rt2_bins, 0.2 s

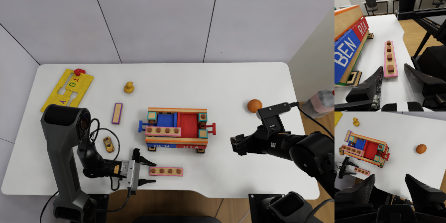R 193 -203 239, 39 24 -89, 26 -95 -15, 82. L 123 96 17, -4 -86 -50, -100 3 3, 55. Camera 12 8 854, 40 3 -92, 0 -100 -4

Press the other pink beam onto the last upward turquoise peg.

0 128 128 128 128 128 128 47 128 128 128 128 128 127 217
